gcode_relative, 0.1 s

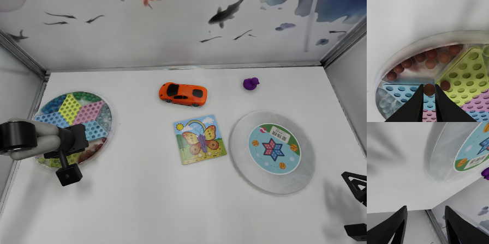R 377 -460 86, 69 7 -72, 39 80 46, 43. L 491 294 47, 15 4 -99, -31 95 -1, 13. Camera 350 -4 551, 39 -2 -92, -1 -100 1

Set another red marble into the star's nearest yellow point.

T1 G91 G1 X0.0 Y0.0 Z0.0 A0.0 B0.0 C0.0 S45.2
T2 G91 G1 X-2.0 Y1.3 Z-0.5 A0.0 B0.2 C-1.0 S8.3
